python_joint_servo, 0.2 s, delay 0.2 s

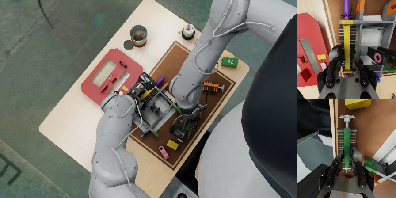R joints -17 -74 -50 -84 -19 -17 25, 136 -72 35, -40 21 -89, 92 12 -38, 16. L joints 21 -93 47 -41 27 -26 1, 360 -34 43, -6 -47 -88, -99 13 0, 17. Camera 224 105 1109, 10 -14 -98, -80 -60 0
right.servo_j([-0.292, -1.291, -0.877, -1.460, -0.330, -0.290, 0.440])
right.gripper.move(0.016)
left.servo_j([0.358, -1.631, 0.827, -0.723, 0.467, -0.455, 0.015])
left.gripper.move(0.017)

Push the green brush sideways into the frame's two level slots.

right.servo_j([-0.275, -1.283, -0.875, -1.488, -0.320, -0.282, 0.460])
right.gripper.move(0.000)
left.gripper.move(0.000)
